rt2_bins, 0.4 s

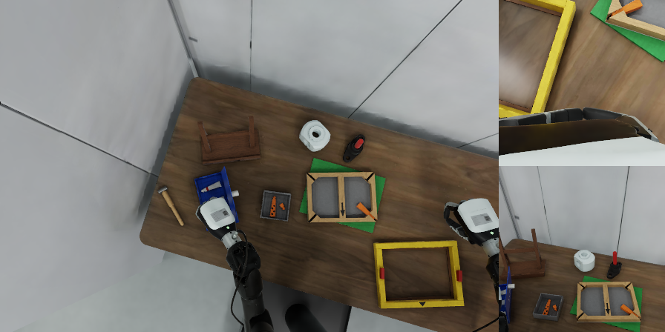R 469 -212 111, -19 28 -94, 83 56 0, 0, tips -51 144 165, -48 161 162, -38 120 98, -57 127 97, -78 130 93. L 294 477 22, -8 19 -98, 91 42 1, 27, tips 61 128 171, 57 176 164, 42 123 105, 60 125 99, 80 126 100. Camera 303 350 1218, 14 4 -99, 27 -96 0

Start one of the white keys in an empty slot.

0 128 128 128 128 128 128 255 128 128 128 128 128 128 128 128 128 128 128 128 128 128 128 128 128 125 128 128 128 173 128 128 128 128 128 128 128 128 128 128 128 128 128 128 128
